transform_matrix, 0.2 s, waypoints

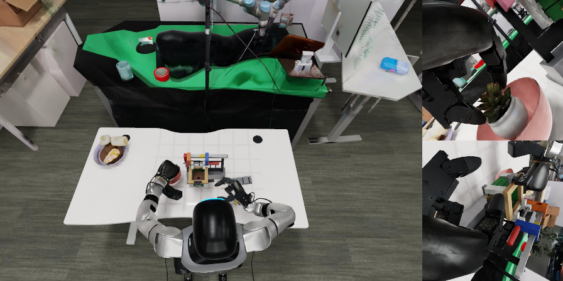R 250 -42 150, -6 99 -16, 95 10 28, 45, tips -9 59 129, -2 115 127, -44 50 62. L 396 199 82, 40 30 -86, -58 81 1, 40, tips -16 -62 127, -16 -113 126, -52 -47 58. Camera -146 11 1138, 57 -3 -82, -7 -100 -1
right matrix: -0.296 0.953 -0.055 0.250 0.137 0.100 0.986 -0.042 0.945 0.285 -0.160 0.150; gripper: 0.045; thumb: -0.009 0.059 0.129; index: -0.002 0.115 0.127; middle: -0.044 0.050 0.062
left matrix: -0.704 -0.584 0.404 0.396 -0.499 0.812 0.304 0.199 -0.506 0.012 -0.863 0.082; gripper: 0.040; thumb: -0.016 -0.062 0.127; index: -0.016 -0.113 0.126; middle: -0.052 -0.047 0.058

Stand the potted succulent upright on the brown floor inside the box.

right matrix: -0.297 0.953 -0.056 0.250 0.135 0.100 0.986 -0.042 0.945 0.285 -0.159 0.150; gripper: 0.051; thumb: -0.009 0.060 0.129; index: -0.002 0.114 0.127
left matrix: -0.701 -0.585 0.407 0.395 -0.511 0.811 0.286 0.195 -0.497 -0.008 -0.868 0.114; gripper: 0.000; index: -0.016 -0.114 0.126
